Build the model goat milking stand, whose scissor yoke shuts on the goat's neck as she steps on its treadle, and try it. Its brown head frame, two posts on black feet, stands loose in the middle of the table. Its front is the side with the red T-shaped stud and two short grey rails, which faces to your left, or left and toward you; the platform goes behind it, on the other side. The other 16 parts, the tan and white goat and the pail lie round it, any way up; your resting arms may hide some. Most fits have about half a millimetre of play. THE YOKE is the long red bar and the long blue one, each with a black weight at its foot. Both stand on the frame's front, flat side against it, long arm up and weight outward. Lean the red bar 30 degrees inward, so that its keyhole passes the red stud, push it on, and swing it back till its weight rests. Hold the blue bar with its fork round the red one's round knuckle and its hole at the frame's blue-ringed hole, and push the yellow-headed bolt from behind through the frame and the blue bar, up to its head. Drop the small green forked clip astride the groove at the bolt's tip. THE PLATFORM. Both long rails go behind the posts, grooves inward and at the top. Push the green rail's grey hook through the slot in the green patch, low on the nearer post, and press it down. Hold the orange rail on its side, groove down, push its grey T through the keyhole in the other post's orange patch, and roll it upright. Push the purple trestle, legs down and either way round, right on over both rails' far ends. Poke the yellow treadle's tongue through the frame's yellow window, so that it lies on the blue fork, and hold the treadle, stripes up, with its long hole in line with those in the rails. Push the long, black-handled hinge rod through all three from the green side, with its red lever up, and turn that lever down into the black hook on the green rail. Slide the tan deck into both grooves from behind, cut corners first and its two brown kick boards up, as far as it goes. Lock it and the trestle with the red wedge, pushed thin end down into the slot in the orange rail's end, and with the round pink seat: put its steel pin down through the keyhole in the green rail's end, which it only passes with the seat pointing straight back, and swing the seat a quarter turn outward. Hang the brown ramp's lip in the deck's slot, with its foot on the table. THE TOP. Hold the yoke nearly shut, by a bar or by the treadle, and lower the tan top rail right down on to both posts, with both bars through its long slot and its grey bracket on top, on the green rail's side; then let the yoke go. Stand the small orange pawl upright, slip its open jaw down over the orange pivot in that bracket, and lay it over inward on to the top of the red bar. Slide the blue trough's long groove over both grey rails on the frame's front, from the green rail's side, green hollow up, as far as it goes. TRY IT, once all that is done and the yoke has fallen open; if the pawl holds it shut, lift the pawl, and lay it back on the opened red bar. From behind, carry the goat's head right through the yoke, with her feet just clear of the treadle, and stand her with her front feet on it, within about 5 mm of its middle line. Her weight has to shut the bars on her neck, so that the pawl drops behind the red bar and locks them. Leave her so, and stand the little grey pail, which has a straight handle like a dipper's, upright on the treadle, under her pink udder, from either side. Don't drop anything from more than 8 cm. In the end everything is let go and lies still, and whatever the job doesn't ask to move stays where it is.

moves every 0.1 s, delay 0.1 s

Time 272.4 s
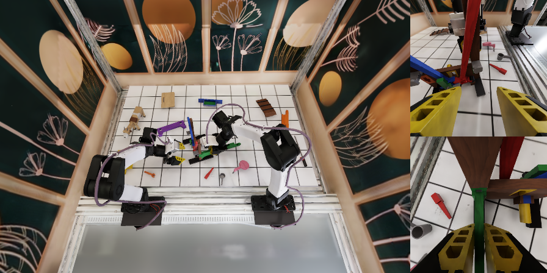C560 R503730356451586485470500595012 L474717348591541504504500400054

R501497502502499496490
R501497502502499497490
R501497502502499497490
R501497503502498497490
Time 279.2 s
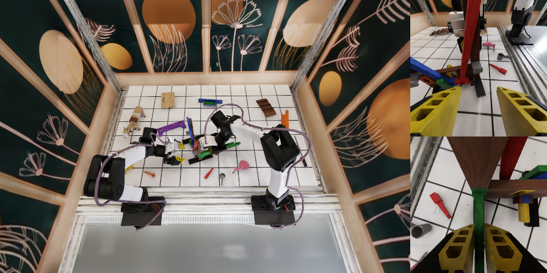C560 R502730356454588486469498595012 L474717348591541504504501400054

R502505500495501500490
R502505499496501500490
R502505499496501500490
R502505500496501500490
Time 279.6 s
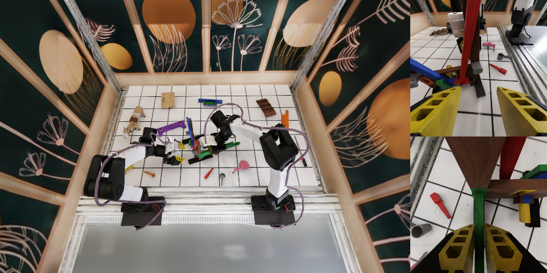C560 R502730356454587485468499595012 L474717348591541504504501400054

R502505500496501500490
R502505499496501500490
R502504499497501500490
R502504500497501500490
R502504499497501500490
R502503500497501500490
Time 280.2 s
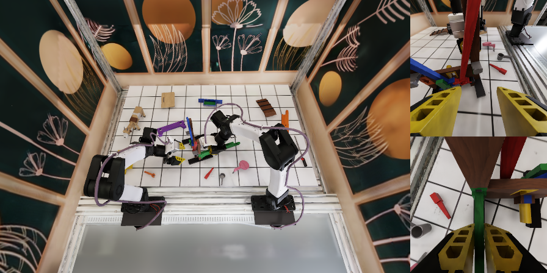C560 R502730356454587484468500595012 L474717348591541504504501400054

R502502499
R502501500
R502501500
R502501500
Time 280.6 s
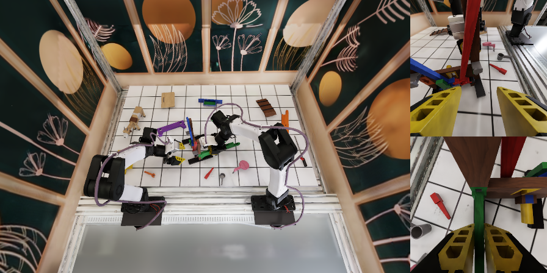C560 R502731356453587483468501595012 L474717348591541504504501400054

R502501499
R502501500
R502501500
R502501499
R502501499
R502501499
R500500500
R499500500500500500490
hold
R500500500
R501500499500500500514
R502501498499500500511
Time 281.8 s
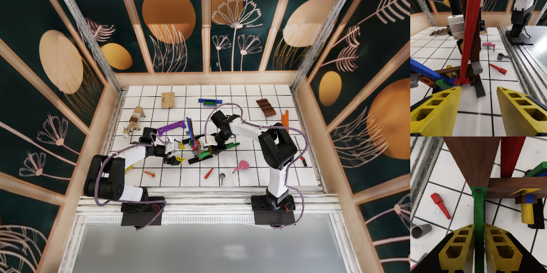C560 R502731356453587483468502595012 L474717348591541504504501400054

R505496497498499499508
R507486495
R509477500500499501500
R512467506501500502500
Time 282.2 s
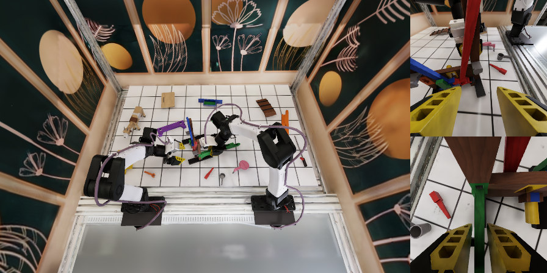C560 R503732356455587481468504595022 L474717348591541504504501400054

R510468507502500503500
R506471507503501504500
R501475504503500505500
R500475503504500505500
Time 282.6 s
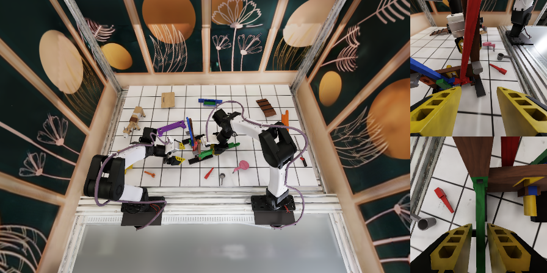C560 R506730357457588480468506595022 L474717348591541504504501400054

R500475503504500505500
R500476503504500505500
R499477504504500505500
R496480504504500505500
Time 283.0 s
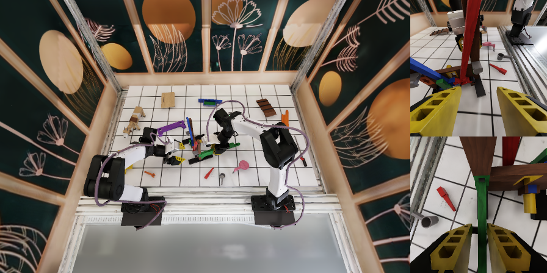C560 R507729356457588480468506595022 L474717348591541504504501400054

R494486503503499504500
R495493502501499503500
R496498500
R497500499
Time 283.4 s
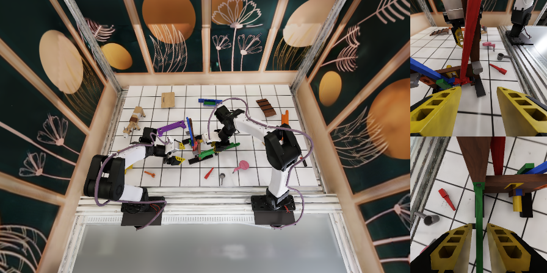C560 R507724358455588483468502595022 L474717348591541504504501400054

R497500499
R497500499
R497500499
R498501499
R498501500
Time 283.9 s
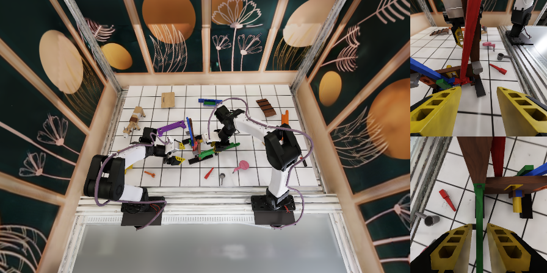C560 R506724357454587483468502595022 L474717348591541504504501400054

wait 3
R499502500
hold
R500502500
hold
hold
R510494504498504498500
R521485508496507495500
R538479526497519493507
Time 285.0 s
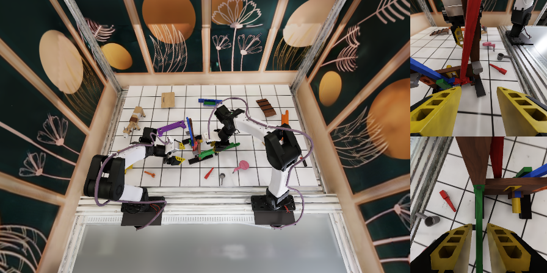C560 R506723358453587483468502595022 L474717348591541504504501400054

R552476541498530492507
R565482547499539491512
R569483549501544490509
R572486545502546491513
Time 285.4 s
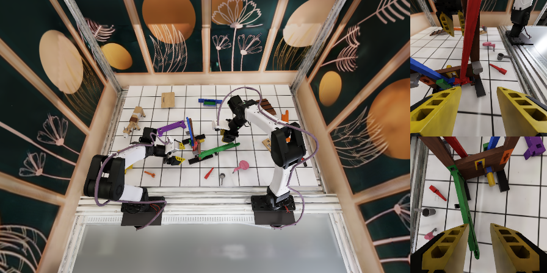C560 R518718370453588492491505600032 L474717348591541504504501400054

R573488544503548491509
R575492542504549492513
R578497540504550493509
R580501536504550494512
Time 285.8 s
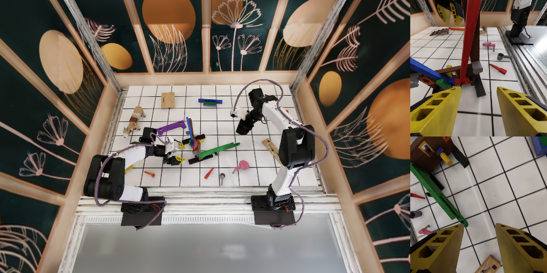C560 R544715384461591513543505590051 L474717348591541504504501400054

R582502533505551494508
R583502529507551495507
R584501527508551495500
R586501524510551496500
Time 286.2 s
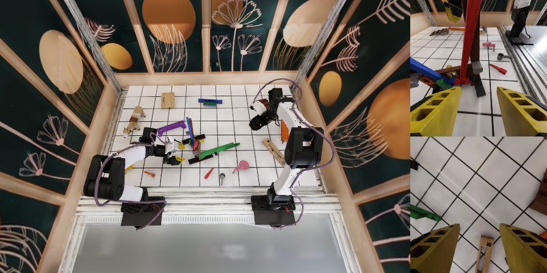C560 R569718391474592528581504559063 L474717348591541504504501400054

R587502523511551496500
R588506519512551496500
R588507517514550496500
R580516514513543495500
